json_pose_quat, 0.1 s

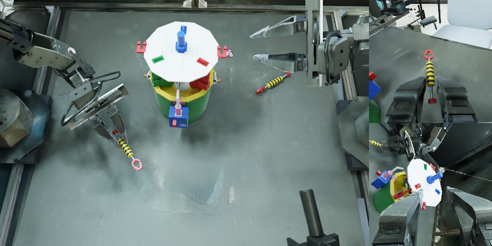R 30 -115 328, 9 95 -29, 59 18 79, 32. L -64 161 100, -71 -55 -45, -54 83 -15, 12. Camera -374 3 836, 44 2 -90, 3 -100 -1
{"right": {"position": [0.030, -0.115, 0.328], "rotation": [0.150, -0.273, -0.754, -0.578], "gripper": 0.032}, "left": {"position": [-0.064, 0.161, 0.100], "rotation": [0.479, 0.206, -0.827, 0.211], "gripper": 0.012}}

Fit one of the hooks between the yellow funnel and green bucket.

{"right": {"position": [0.011, -0.098, 0.327], "rotation": [0.156, -0.207, -0.752, -0.607]}, "left": {"position": [-0.068, 0.142, 0.143], "rotation": [0.489, 0.156, -0.820, 0.256], "gripper": 0.000}}
